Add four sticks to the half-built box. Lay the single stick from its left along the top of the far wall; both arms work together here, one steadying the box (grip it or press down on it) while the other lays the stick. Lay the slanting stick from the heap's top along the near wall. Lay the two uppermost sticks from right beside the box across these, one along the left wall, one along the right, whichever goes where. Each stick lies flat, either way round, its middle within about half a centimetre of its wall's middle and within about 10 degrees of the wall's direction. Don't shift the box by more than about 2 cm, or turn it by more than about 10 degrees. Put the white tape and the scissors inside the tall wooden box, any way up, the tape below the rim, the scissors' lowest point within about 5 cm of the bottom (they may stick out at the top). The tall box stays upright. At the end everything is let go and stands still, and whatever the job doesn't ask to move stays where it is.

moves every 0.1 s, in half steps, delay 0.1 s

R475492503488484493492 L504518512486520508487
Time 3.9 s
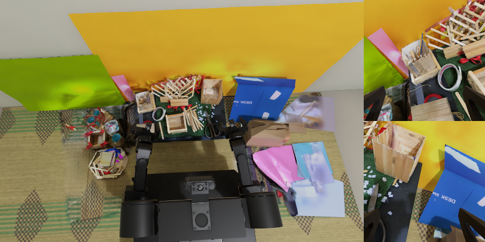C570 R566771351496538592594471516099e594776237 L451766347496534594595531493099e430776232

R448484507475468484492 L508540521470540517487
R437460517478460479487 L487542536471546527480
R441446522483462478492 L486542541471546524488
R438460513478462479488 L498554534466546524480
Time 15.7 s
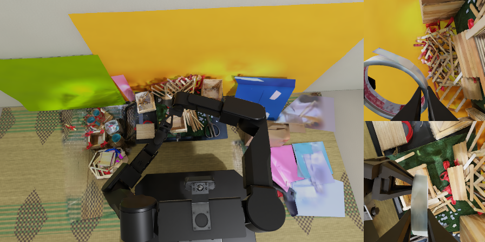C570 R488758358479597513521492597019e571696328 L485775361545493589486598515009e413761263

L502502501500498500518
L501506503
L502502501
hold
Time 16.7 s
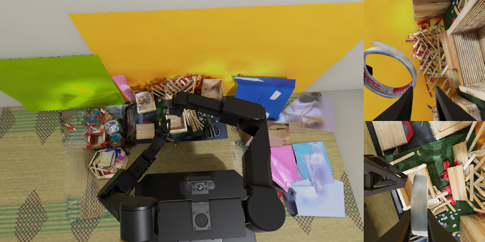C570 R488758358479597513521492597018e571695328 L479781352538503592486599502028e409761255

R513456506e513460499 L493476481461476483500
R520442513e520448498 L494478491460474484500
R534438524506500499490 L491484492459472486500
R546462529507500497490 L500486493460472484500
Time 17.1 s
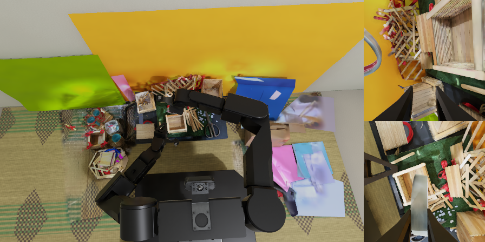C570 R489751359479597512521492598018e573690328 L474784348520534592497594466028e408761252

R547476530507498497490 L501482498460472484500
R550484534508498495490 L494486501460472484496
R553486543511500493490 L489480510464470487500
R557492545511500493490e525472494 L487480513461468487500
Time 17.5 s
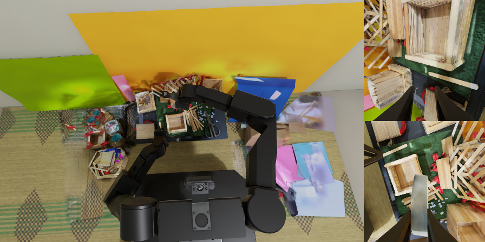C570 R497747363481597515517488598018e578686327 L472788342506565576515574435026e415766253

R558494546510502495490e526474493 L487488513459468486500
R563492549510502492490 L483498513458466488500
R560492547510502495490 L479506511455466488500
R558494546510502495490 L483508508454468487500
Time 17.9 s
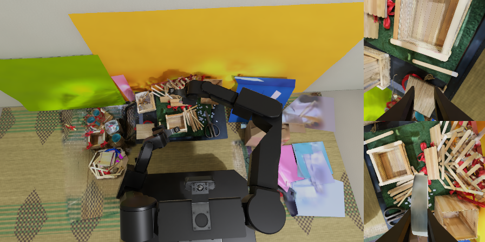C570 R506747370484597521514481597018e582682326 L470788340498586550537548420025e423768260

R559492545509502494490 L483506508454468487500
R560490547511502493490 L437512506460472510495
R560490547511502493490 L441516508469460504495e432398566
R559490545510502495490 L502524494488458485500e484474514
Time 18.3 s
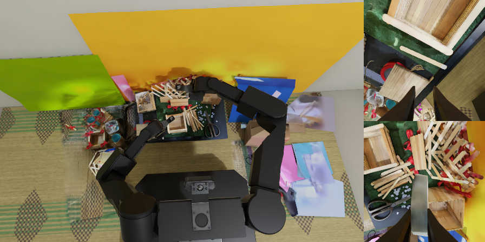C570 R515747377488596527511475596018e585681325 L466788341500598521563517424021e408750276

R560492547510502495490 L506524494512456489500
R561490546509502494490 L507516493521452485500
R561490546509502494490 L514514485522452481500e511538457
R561488546510502495490e521500492 L524508492523452479500e520538468
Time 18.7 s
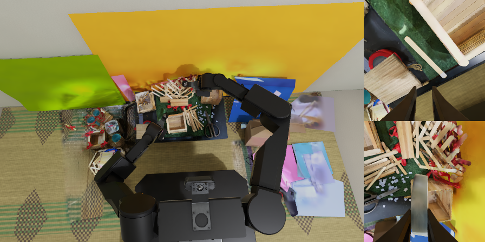C570 R524746384490594532508469595018e588679325 L465794340501596528588513454019e408752273

R562490544510502495490e523502493 L519502496525454483500
R559492542509504496490 L526512488522456481500
R559494542510502495490 L526518485520454480500
R553500536508502495490 L519512496524450480500
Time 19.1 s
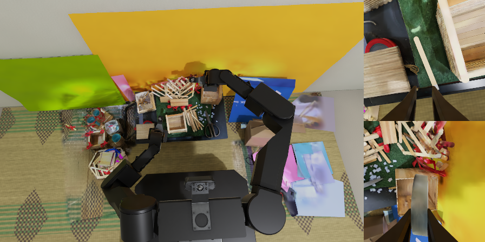C570 R533745392493592539505462592018e590679324 L466796340498589545599507490019e414760265

R554508534506504494490 L517512499524450480500
R541514526505502496490 L520544498514466485500e560544465
R528522515 L514570504506480490500
R518526509 L498566503498490496500
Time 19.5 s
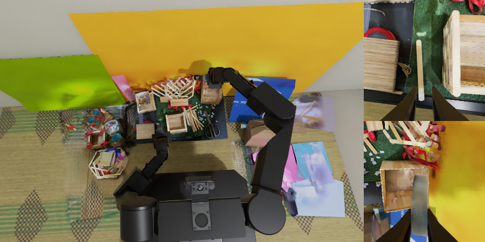C570 R539746397495590543503457590018e591679324 L470800341494581559598494518019e425770258

R515526507 L491546499494494501500
R512524503 L496518502
R507514500 L502504504
R505502503 L504500505
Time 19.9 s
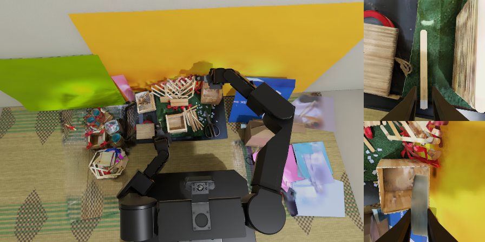C570 R540749398495590543503458591018e591680324 L469808340491581557597495522019e428772256

R505500503 L502500504
R505502503 L502500504
R505502503 L502500504
hold
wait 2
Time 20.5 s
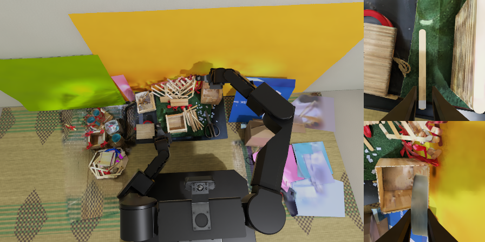C570 R541749398496590543504457590018e591681324 L469808341492582557597495522019e428772256

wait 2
R507522500499502502490 L499500502
R514542500497504501490 L498502503
R516566501 L498504503
R513576506 L498506503
R507556504 L499504502
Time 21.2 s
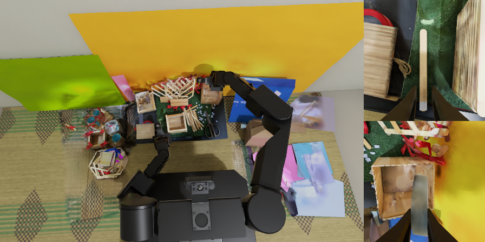C570 R544758399496590543506458590018e590685324 L469809341492582557597495522019e428772256

R495554504 L499504502
R486552508 L498502503
R487550506 L499504502
R494550501 L499504502
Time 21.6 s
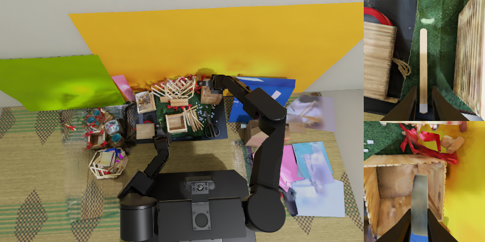C570 R545769401496590542506458590018e588691325 L469810341492582557597495522019e428772256

R497538505
R494528506e486526503 L500504500
R491524504e487524501
R484522499
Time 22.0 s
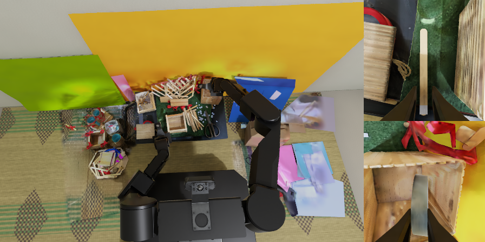C570 R546777402498590543506458590018e585696326 L469810341492582557597495522019e429772256

R486510500
R487506501 L501502503
R489510503 L499504502
R488516500 L500504500
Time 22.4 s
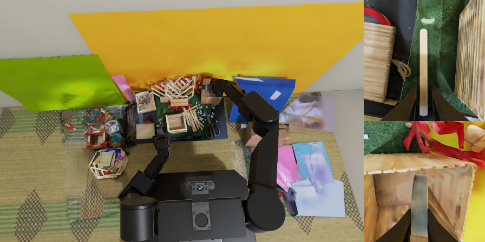C570 R546779402497591542507458590018e584698326 L469810342492582557597495522019e429772256

R487516499 L500504500
R487512499
R490504501
R490500501
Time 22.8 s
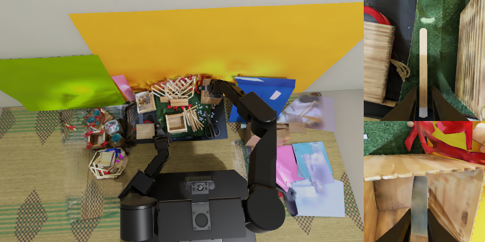C570 R546782402497591542507458591018e583699326 L469811342492582557597495522019e429772256

R488500500
R487500499
R487500499
R489500498
